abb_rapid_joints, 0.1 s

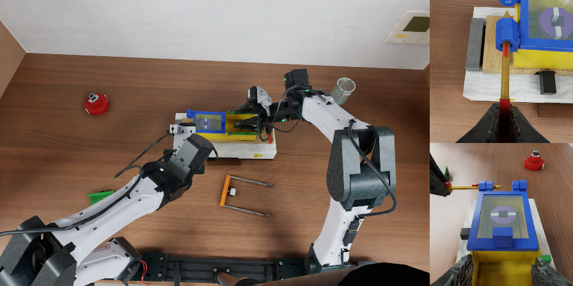R joints 8 117 82 -36 -69 -69, 396 -38 158, 0 94 -34, 100 0 0, 43. L joints -39 74 41 -20 -27 -32, 299 105 133, 71 1 -70, 3 -100 2, 7. Camera -32 33 836, 45 0 -89, 3 -100 2
T_ROB_R: MoveAbsJ [7.8,116.7,82.2,-35.7,-68.9,-68.8], vmax, fine, tool0;
T_ROB_R: g_MoveTo 42.6;
T_ROB_L: MoveAbsJ [-39.4,73.8,41.2,-19.9,-27.1,-31.5], vmax, fine, tool0;
T_ROB_L: g_MoveTo 6.8;

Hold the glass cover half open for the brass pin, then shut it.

T_ROB_R: g_MoveTo 43.5;
T_ROB_L: MoveAbsJ [-38.6,74.8,41.9,-19.4,-26.6,-30.6], vmax, fine, tool0;
T_ROB_L: g_MoveTo 0.0;
